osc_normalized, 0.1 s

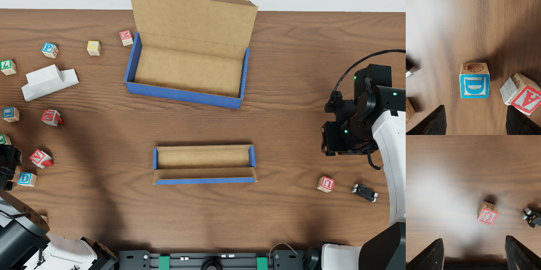R 260 -281 164, 0 0 -100, 3 -100 0, 49. L 213 481 81, 1 0 -100, 100 -9 1, 48. Camera 40 41 903, 32 -2 -95, 0 -100 2

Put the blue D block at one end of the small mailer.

[0.000, 0.000, 0.000, 0.000, 0.000, 0.000, -0.08, 0.000, 0.000, 0.000, -0.002, 0.002, 0.001, -0.01]
